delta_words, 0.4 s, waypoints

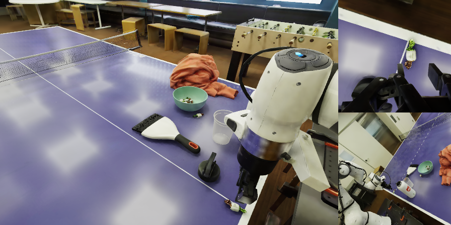R 193 425 256, 1 100 0, -36 0 -93, 41. Camera 506, 1 58 81, 100 -2 0

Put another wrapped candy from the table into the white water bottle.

R right 2 down 64 near 4 ccw 1 open 1
